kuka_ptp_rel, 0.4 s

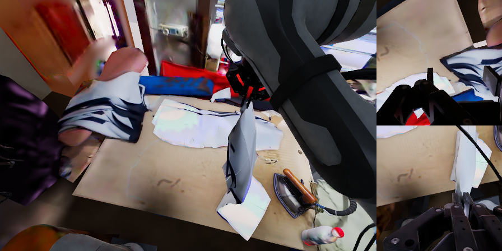R joints 23 -12 -1 -86 0 74 -141, 410 -80 589, 0 0 -100, -27 -96 0, 9. L joints -7 -56 55 -127 20 98 67, 224 600 411, 37 -21 -90, 50 86 0, 66. Camera 56 13 951, 57 10 -81, 17 -99 0

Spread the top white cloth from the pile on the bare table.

R: PTP_REL {A1 3.66, A2 1.84, A3 4.46, A4 -4.49, A5 0.69, A6 6.31, A7 0.82}
R: GRIP(0.1)
L: GRIP(66.2)
